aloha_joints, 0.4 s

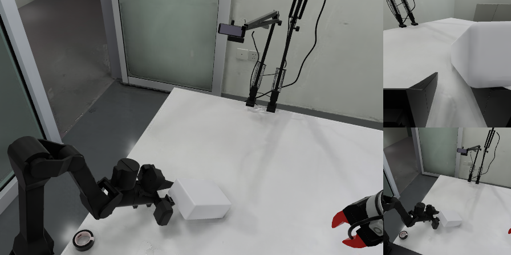R joints -25 107 25 58 18 8, 344 -220 53, 66 -65 -38, -70 -71 0, 49. Camera -195 -447 809, 72 25 -65, 35 -94 3
[-0.439, 1.864, 0.443, 1.011, 0.311, 0.135, 0.57]

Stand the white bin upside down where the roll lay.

[-0.435, 1.799, 0.464, 0.761, 0.292, 0.184, 0.58]
